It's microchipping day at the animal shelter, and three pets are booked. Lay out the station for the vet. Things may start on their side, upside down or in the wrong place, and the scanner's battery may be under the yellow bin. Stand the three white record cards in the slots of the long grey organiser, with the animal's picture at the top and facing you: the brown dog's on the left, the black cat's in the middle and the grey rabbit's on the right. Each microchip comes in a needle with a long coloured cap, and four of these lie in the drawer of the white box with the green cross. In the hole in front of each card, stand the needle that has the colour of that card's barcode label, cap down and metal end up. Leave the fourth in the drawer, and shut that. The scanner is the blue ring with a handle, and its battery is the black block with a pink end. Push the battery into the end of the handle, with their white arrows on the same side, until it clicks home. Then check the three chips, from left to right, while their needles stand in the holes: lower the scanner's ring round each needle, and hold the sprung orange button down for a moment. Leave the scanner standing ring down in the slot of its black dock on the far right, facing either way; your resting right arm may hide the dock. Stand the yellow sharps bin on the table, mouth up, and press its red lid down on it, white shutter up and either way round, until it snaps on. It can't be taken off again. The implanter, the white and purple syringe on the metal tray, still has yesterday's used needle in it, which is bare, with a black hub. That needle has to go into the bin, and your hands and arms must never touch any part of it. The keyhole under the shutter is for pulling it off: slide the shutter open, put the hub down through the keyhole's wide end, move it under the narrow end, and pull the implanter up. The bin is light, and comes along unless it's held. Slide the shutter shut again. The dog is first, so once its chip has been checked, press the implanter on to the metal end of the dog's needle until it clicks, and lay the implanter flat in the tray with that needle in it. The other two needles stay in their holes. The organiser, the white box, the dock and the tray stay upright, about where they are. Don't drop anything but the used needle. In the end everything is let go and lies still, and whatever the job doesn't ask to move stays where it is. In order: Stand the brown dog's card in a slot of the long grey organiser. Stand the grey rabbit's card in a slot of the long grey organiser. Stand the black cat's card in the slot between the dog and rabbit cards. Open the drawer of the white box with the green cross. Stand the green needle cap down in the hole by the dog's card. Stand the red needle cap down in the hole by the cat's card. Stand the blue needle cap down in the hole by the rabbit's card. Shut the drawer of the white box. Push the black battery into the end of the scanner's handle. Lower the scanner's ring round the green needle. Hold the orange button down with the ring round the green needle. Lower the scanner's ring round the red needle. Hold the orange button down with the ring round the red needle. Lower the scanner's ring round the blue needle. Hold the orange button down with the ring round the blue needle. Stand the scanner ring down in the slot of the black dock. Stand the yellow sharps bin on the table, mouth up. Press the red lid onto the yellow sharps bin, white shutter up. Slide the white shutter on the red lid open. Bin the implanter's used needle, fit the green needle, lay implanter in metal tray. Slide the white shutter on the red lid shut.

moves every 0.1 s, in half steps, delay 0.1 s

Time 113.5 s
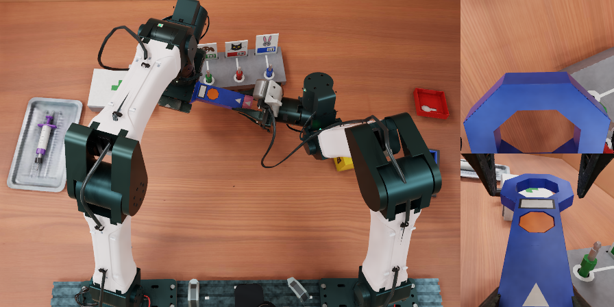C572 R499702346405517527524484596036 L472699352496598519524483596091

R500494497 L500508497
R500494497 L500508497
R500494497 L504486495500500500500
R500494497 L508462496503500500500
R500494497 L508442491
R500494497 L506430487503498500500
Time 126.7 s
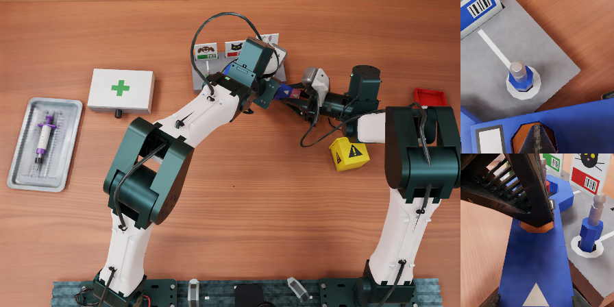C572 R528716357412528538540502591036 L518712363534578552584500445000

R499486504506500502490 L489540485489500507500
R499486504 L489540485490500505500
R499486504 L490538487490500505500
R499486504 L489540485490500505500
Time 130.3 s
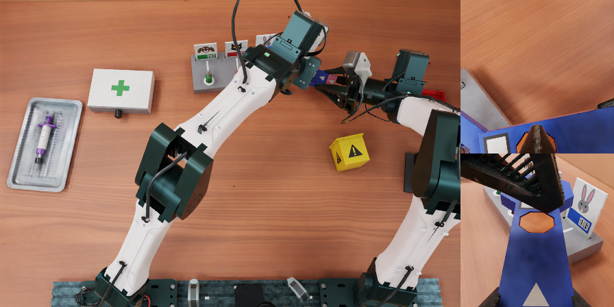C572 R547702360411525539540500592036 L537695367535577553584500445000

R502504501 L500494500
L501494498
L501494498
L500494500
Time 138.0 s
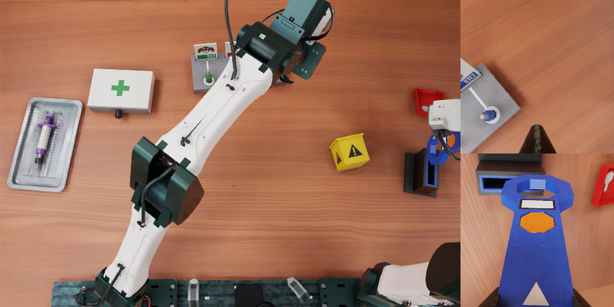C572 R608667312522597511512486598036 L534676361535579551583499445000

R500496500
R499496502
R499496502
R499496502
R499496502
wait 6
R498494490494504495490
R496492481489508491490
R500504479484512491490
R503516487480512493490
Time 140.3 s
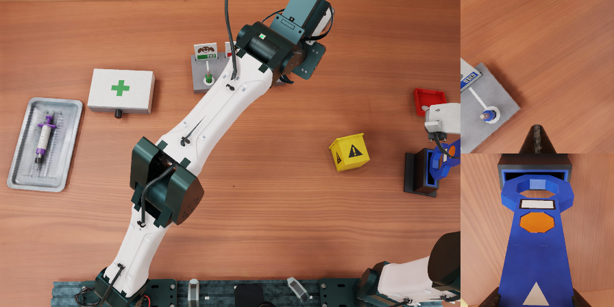C572 R608671309525597499518497598036 L534676361535579551583499445000

R500502506
hold
hold
hold
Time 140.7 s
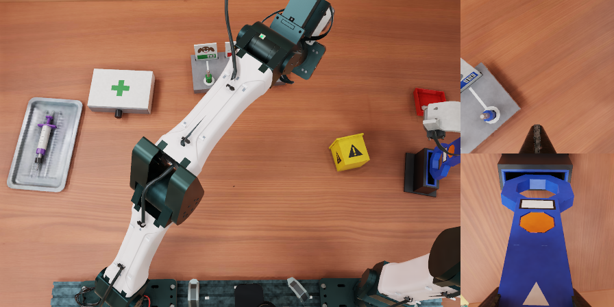C572 R608671309526597497519498598036 L534676360535579551583499445000

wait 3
R500506500
R503510500496500502490
R504514498495500503490
R504520498495500503490
R504520495
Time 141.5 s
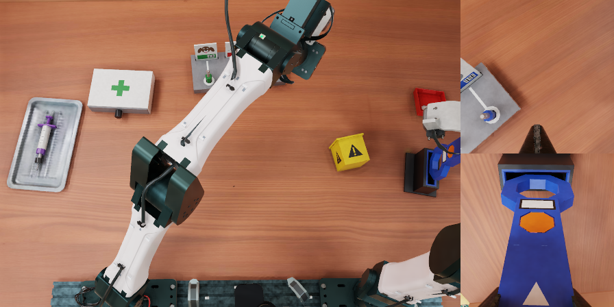C572 R609672310525597495519500598036 L534676360535579551583499445000

R502520491496500502490
R499524489495500503490
R500528487
R501530490
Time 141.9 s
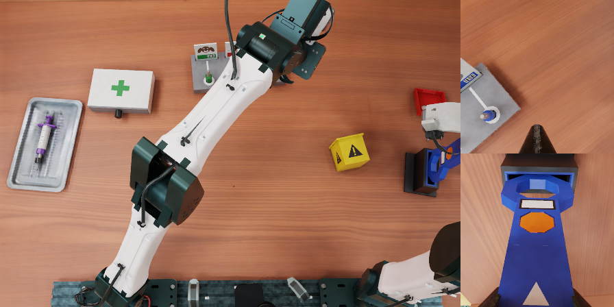C572 R608674309524597494519502598036 L534676360535579551583499445000

R500530487
R500528487
R499526486
R499522486
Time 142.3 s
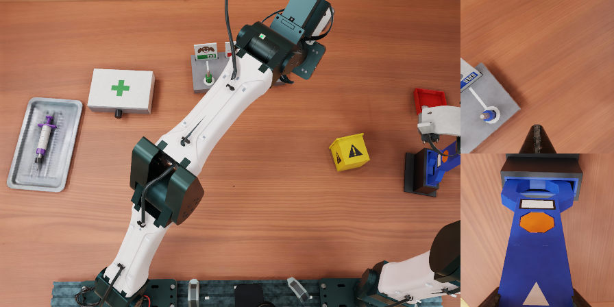C572 R609678309524597493519502598036 L534676360535579551583499445000

R499522483502500501490
R497522482
R497520482503500500490
R497518482
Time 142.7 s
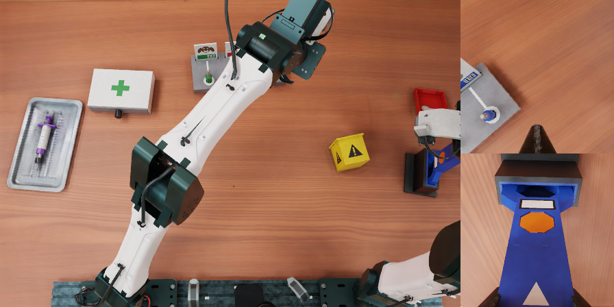C572 R609681309524597493519502598036 L534676360535579551583499445000

R499518483
R499514483
R499514486504500498490
R500514487507500498490
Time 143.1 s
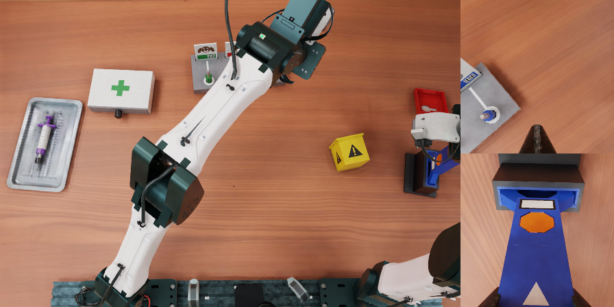C572 R608684309525597494519501598036 L534676360535579551583499445000

R502512488507500498490
R500506487
R502504488
R501504490
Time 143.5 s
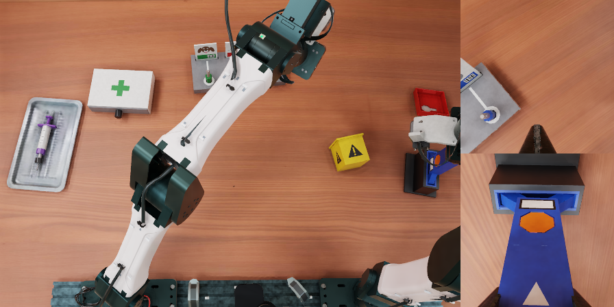C572 R608685309525597496519499598036 L534676360535579551583499445000

R501504490
R501504490
R501504490
R502504491
R500504494
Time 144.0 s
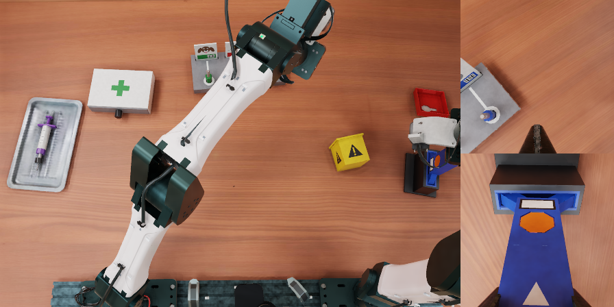C572 R608685308526597497518498598036 L534676360535579551583499445000

R501504496
R500504497
R500504497
R500504497
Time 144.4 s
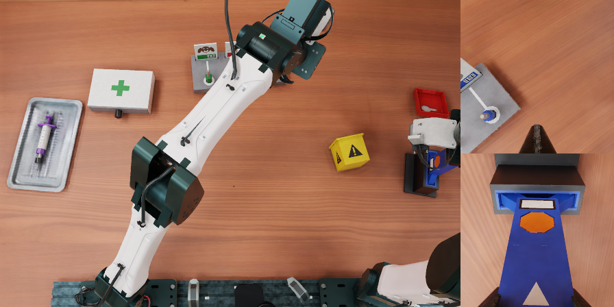C572 R608685308526597498518497598036 L534676360535579551583499445000

R500504497
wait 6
R501502498499500502517
R501502498499500502517
R499500502499500502511
R498498506
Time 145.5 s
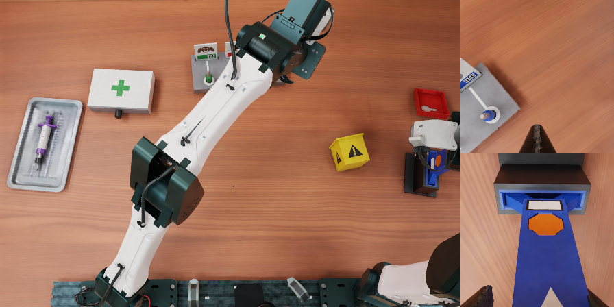C572 R609686307526597497519498598051 L534676360535579551583499445000

R498496506
R499496504
R494470513504500498500
R489442522507498498500
R485420521508498496500
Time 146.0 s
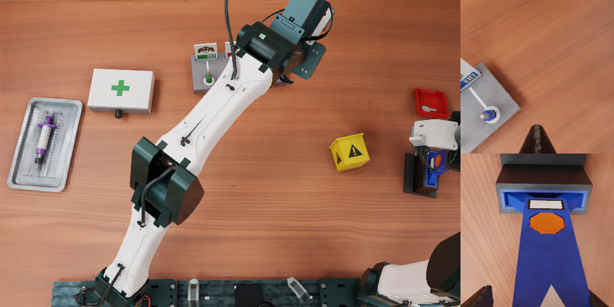C572 R608683307525597496518499598051 L534676360535579551583499445000

R481412516508498496500
R473428514513508500500
R467442517520516504500
R457474524519524508500
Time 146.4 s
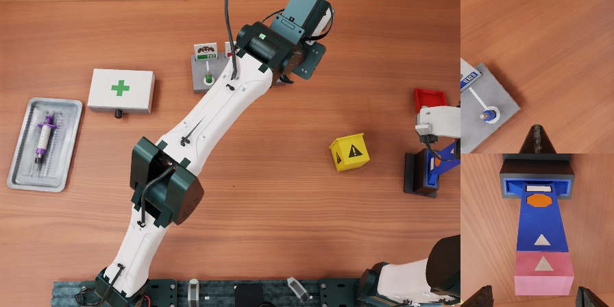C572 R605672309526597499518496598051 L534676360535579551583499445000

R450496526517528511500
R426524535511546515500
R409548543507562519500
R390574553500584521500
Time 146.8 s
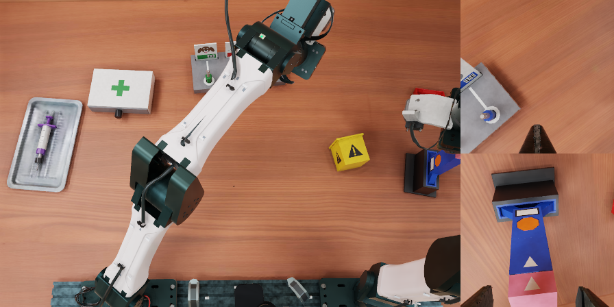C572 R595674314521598501534492594051 L534676360535579551583499445000

R382584552498600521500
R377588553496610515500
R377584556494618508500
R391578552496612502500
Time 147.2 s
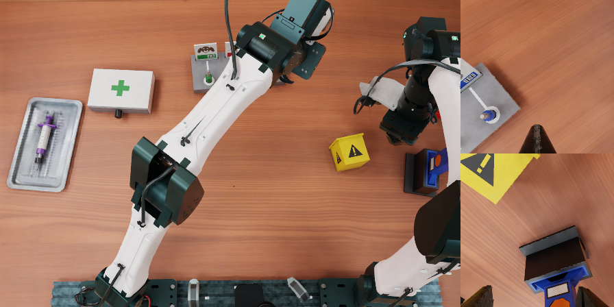C572 R577689321512598485572502570051 L534676360535579551583499445000

R407572547497604497500
R433556535503584497500
R450544531505564497500
R466528521506544500500
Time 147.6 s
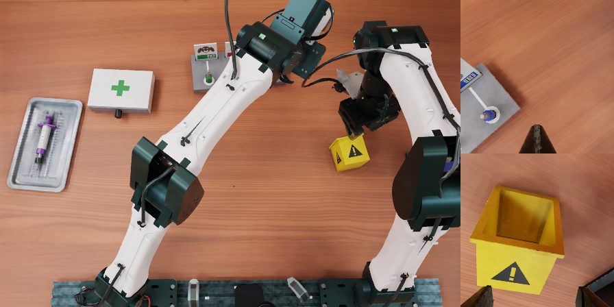C572 R567701326507597478593501537051 L534676360535579551583499445000

R473520516504530501500
R480512512504520501500
R484508507502512501500
R486506504502506501500
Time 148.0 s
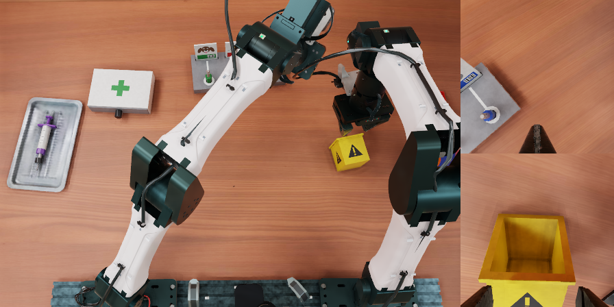C572 R565703328505598479597500523051 L534676360535579551583499445000

R486504504
R486504504
R487504502
R490504502
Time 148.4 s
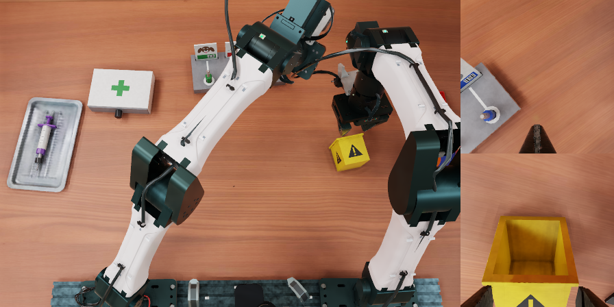C572 R564704329505598479598500522051 L534676360535579551583499445000

R494504500
hold
hold
hold
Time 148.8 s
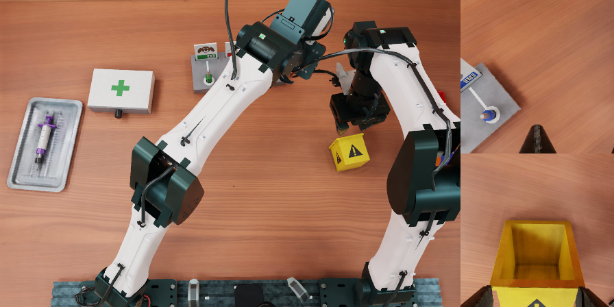C572 R563704329504598480598500521051 L534676360535579551583499445000

hold
R505522491497500500537
R509544484494498500537
R510554479493498499517
R510552482
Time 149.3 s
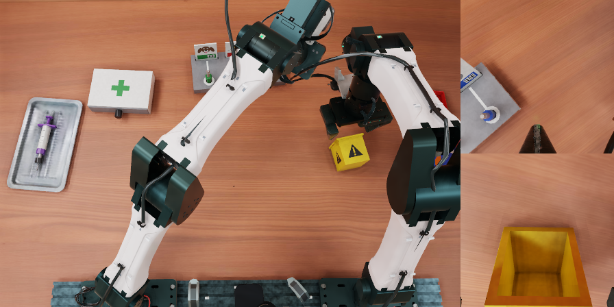C572 R563708328504598479598500521087 L534676360535579551583499445000

R510544488
R511538491500498500500
R510532495
R510526495
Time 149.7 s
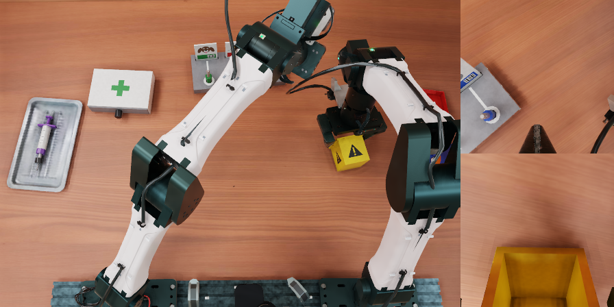C572 R563717327504598479598500521087 L534676360535579551583499445000

R511514496
R511508496
R510502498
R510502498
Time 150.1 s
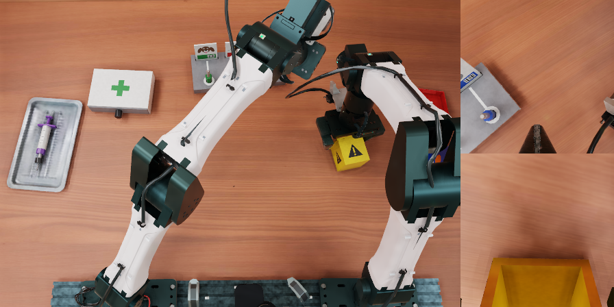C572 R563719327504598479598501522087 L534676360535579551583499445000

R510502498
R510502498
R507500498
R507500498
R506500500
hold
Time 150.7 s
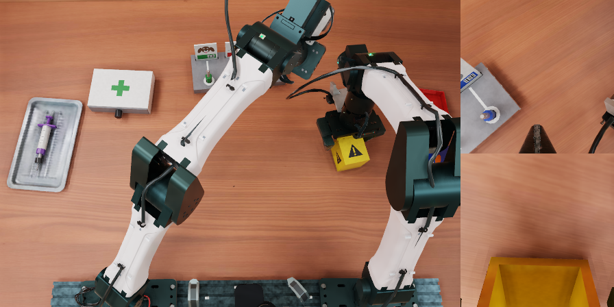C572 R564719326504598479597501522087 L534676360535579551583499445000

hold
hold
R500500500501500498466 L471498497499496502500
R500500500501500498466 L443498493499494502500
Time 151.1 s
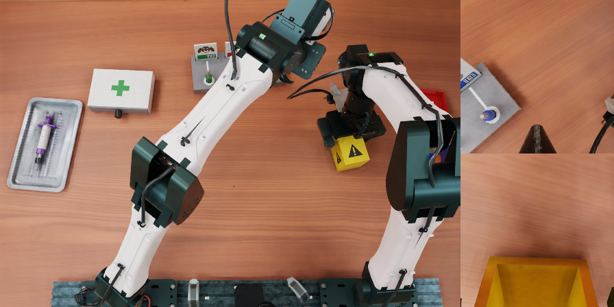C572 R564719326504598479597501522070 L534676360534579551583499445000

R499482504503500500484 L395490485497488503500
R498462509506500500493 L358458482501484498500
R495440509507500501493 L341424481510482495500
R492416509507498501493 L338416478511484493500
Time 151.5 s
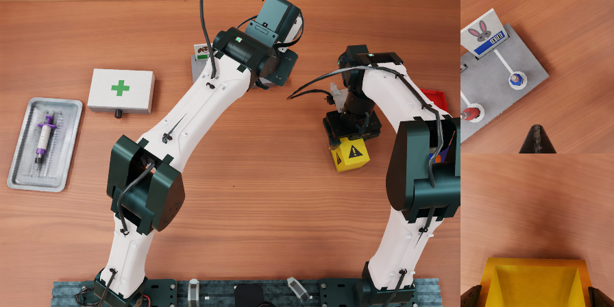C572 R564718325504597476597501522062 L514679359526583550589500454000

R478412510514494499490 L340432469508486496500
R467416508522492495490 L343452469504488498500
R434426504540482484490 L345462466503490500500
R409434499556478474490 L347464465503490500500
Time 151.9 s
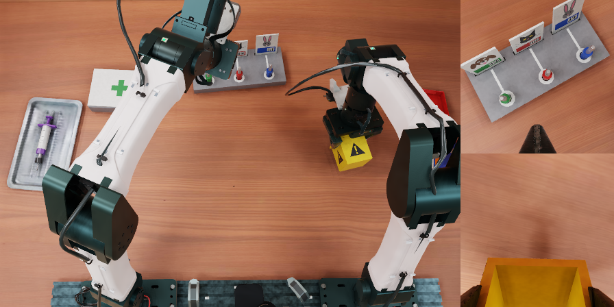C572 R560710324508598481596498528061 L486671357520582554594500465000

R396446493569482474490 L366466463502494501500
R401450493576488478490 L388468463502498501500
R400458497587498490490 L423476467
R392462503597504500490 L446484468500506500500
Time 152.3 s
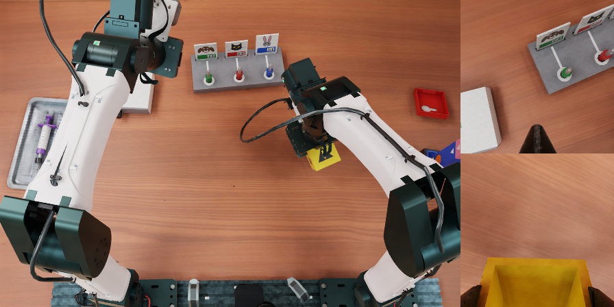C572 R539706324515596524590476537061 L464667354515582556596501473000

R390468506596510510490 L469488471500508500500
R396472509595514518490 L481490473500508500500
R407476513587518524490 L492488478501506498500
R420478511580520526490 L498488477501506498500
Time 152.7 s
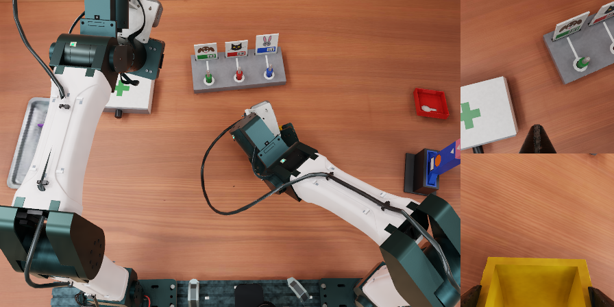C572 R517705326504576565592472528061 L459667353515583554596501472000

R426486513569522533490 L501488480503506497500
R428498507562522535490 L501488480504504498500
R445500503548520533490 L501488480
R457498501539518531490 L501486480
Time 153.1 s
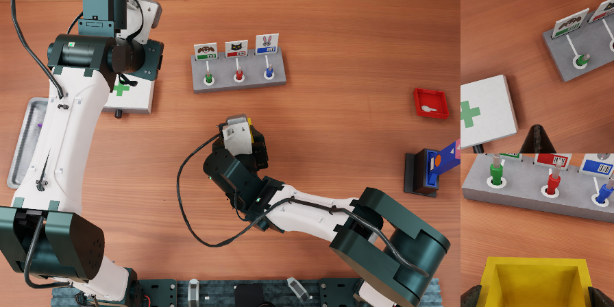C572 R500704329493544590598487514061 L459667352516583554596500471000

R480510502526516522490 L502484488
R494524500515514513490 L501492496
R503530497508510506490
R501524496506508505490 L500506500
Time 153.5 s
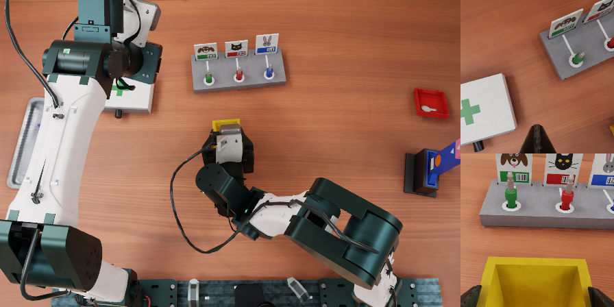C572 R496708330494530595600497507061 L459665350517582555595500470000

R498516496505506507490
R497510495505504507490
R497506495
R496506492
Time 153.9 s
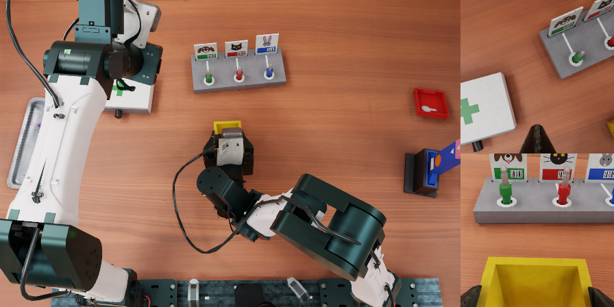C572 R496710331495527596600499505061 L459666350517582555595500470000

R496504492
R496504492
R496504492
R496504492
R495504493
R497504495
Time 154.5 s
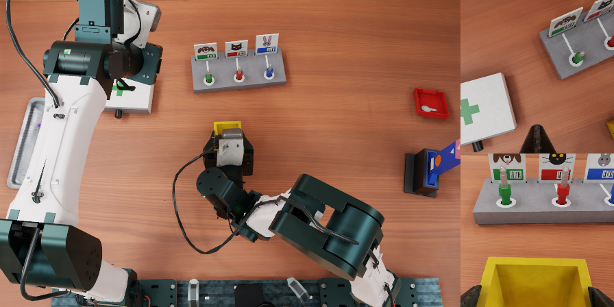C572 R496710330496527596600500504061 L459666350517582555595500470000

R497504497
R497504497
R497504497
R497504497
R497504497
R497504497
R498504499
R498504499
R498504499
hold
R500502500498498499517
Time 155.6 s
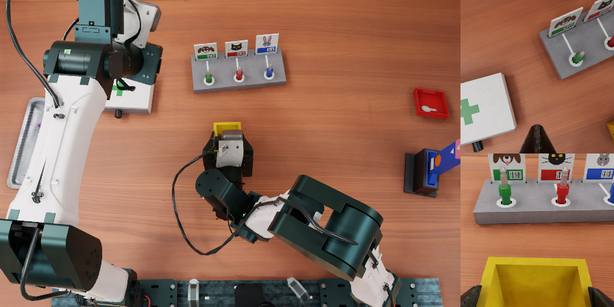C572 R496710330496526596600500504061 L459666350517582555595500470000

R500502500498500499517
R500500500500500500511
R502486507
R502484507505504504500
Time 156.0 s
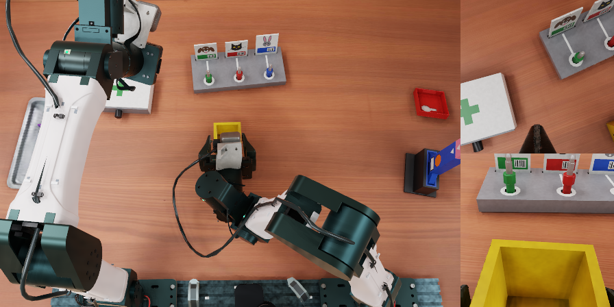C572 R495712329494529596600498506077 L459666350517582555595500470000

R502484507505504504500
R500474484503502505500
R500464460503500505500
R501450449505502507500
R504434451505506510500
R517430486505512510500
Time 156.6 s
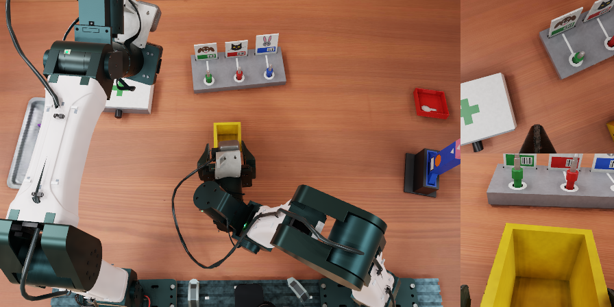C572 R494710323493530595600497509077 L459666350517582555595500470000

R527430515505514510500
R547420553500518503500
R564406583494518495500
R579380601491518495500
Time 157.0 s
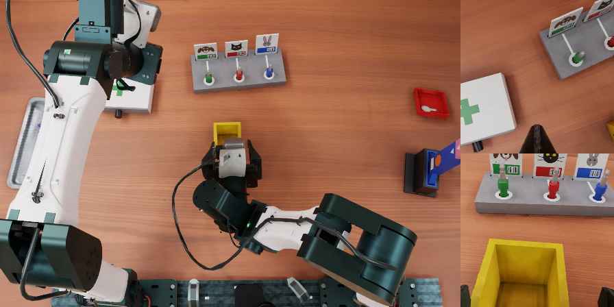C572 R502703326503534594600491500077 L459666350517582555595500470000

R585364601488512495500
R596368579484506494500
R601376560480502493500
R595388530481500497500
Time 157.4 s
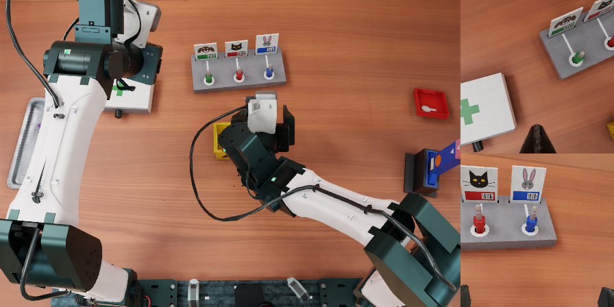C572 R522688339516546587598481492077 L459666350517582555595500470000

R589396512486498501500
R605406494485500503500
R624410487481504504500
R637426493476506506500
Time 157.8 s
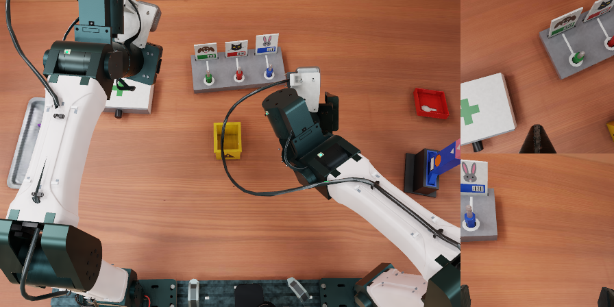C572 R543678337523559577596475491077 L459666350517582555595500470000

R638442501475506508500
R630478513472502508500
R621506521469498508500
R608532534471494512500
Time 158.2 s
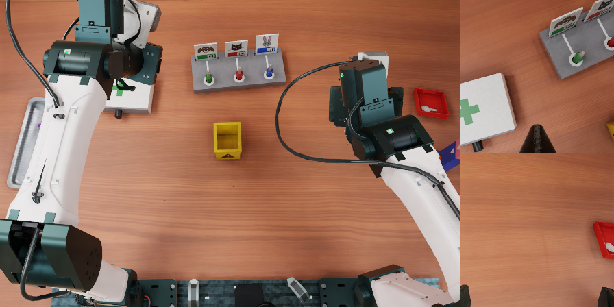C572 R566675337528571565596475485077 L459666350517582555595500470000

R600556546470494514500
R603572540475494518500
R611574533479494522500
R618570524489496525500
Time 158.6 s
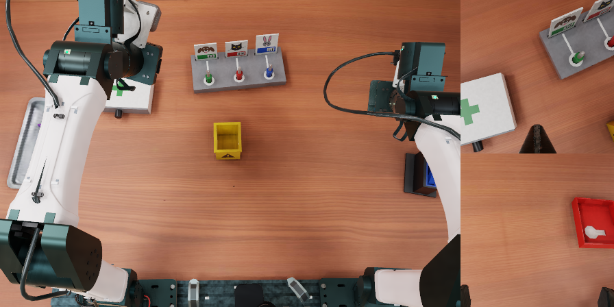C572 R590690341525585546597481484077 L459666350517582555595500470000

R620564525496496526500
R604552517502492525500
R589542512505490522500
R562522513509488518500
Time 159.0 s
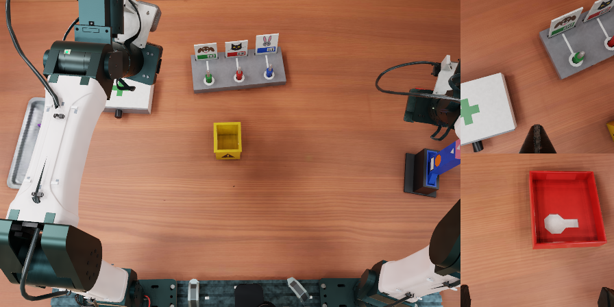C572 R609702340517590540597491480077 L459666350517582555595500470000

R545510517511488515500
R527496520512490510500
R519490521513490506500
R512486520510492503500
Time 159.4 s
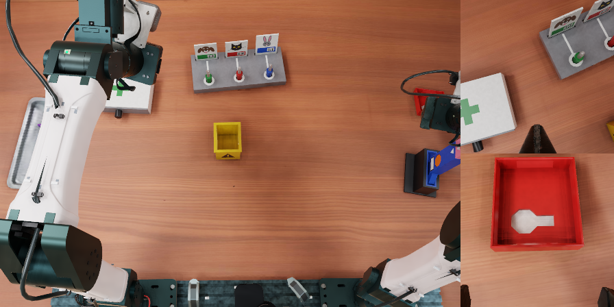C572 R616708339509591541598499482077 L459666350517582555595500470000

R510484519509494502500
R509484518507496501500
R510484516507498501500
R510482516507498501500
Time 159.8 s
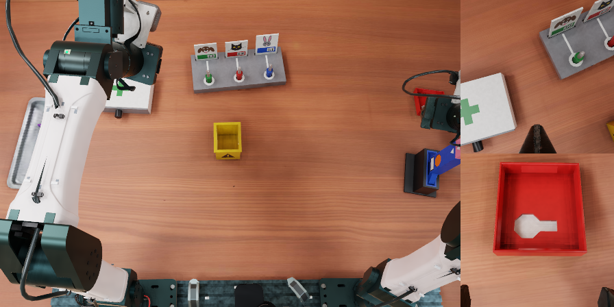C572 R616708340508591542599500483077 L459666350517582555595500470000

R510482516507498501500
R508486512506498500500
R503494505
hold
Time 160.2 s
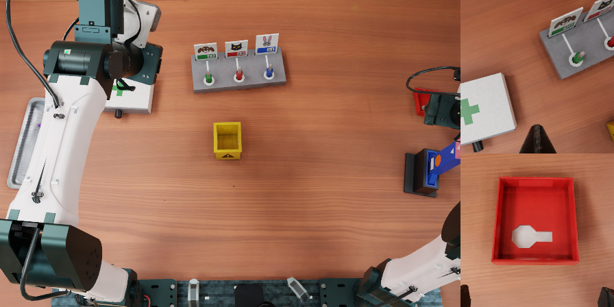C572 R617706342507589544599500484077 L459666350517582555595500470000

hold
R499518507500498500518
R496536515499498502518
R497548519499498502509
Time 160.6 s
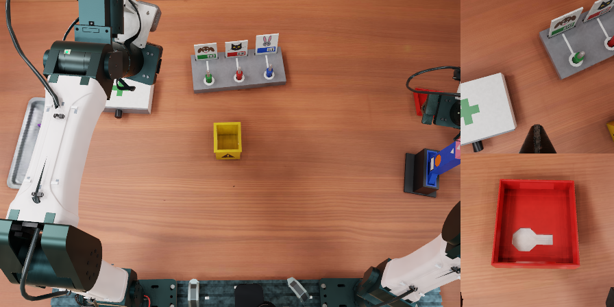C572 R618707343507589545599500484094 L459666350517582555595500470000

R497550519
R497542516
R494536513
R493528515
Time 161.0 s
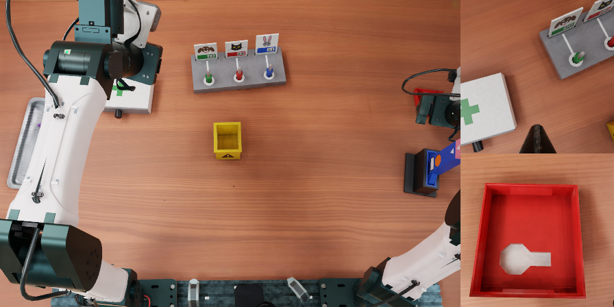C572 R619714345507589545599500485094 L459666350517582555595500470000

R491526516
R491520516
R493516518
R492508512
